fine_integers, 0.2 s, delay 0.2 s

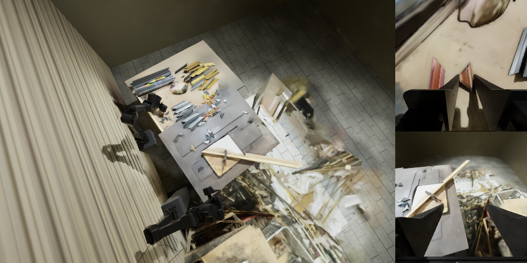R 356 -314 326, 77 -4 -64, -3 -100 2, 86. L 246 561 21, 46 32 -83, 57 -82 0, 26. Camera 296 -107 1340, 10 22 -97, 91 -42 0
35579,-31426,32621,28117,-295,13273,8598,24583,56068,2105,-27223,-8427,-8238,2602

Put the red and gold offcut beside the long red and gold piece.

35579,-31405,32596,28122,-287,13271,8598,24617,55972,1709,-27294,-8378,-8198,2148
